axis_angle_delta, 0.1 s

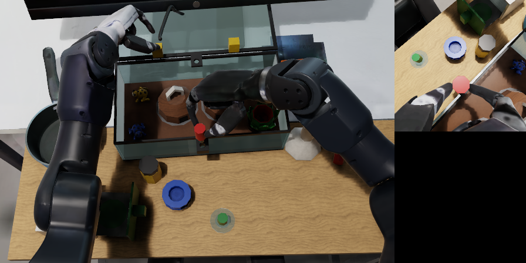R 465 6 166, -37 34 -87, 69 73 -1, 19, tips 15 97 170, 16 134 185, 0 93 117, -19 97 120, -36 103 117. L 679 100 153, 14 -62 -77, 97 22 0, 33, tips -3 92 164, -3 144 176, 10 97 112, 24 100 112, 41 104 109. Camera 148 -4 874, 40 2 -91, -2 -100 -4

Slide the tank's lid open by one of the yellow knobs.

right position: 0.0 -0.1 -0.5; rotation: 0.64 -0.76 0.12 0.7; gripper: 0.0; index: 0.0 0.0 0.0; middle: 0.0 0.0 0.0
left position: 0.0 0.0 0.0; gripper: 4.0; thumb: 0.0 0.0 0.0; index: 0.0 0.0 0.0
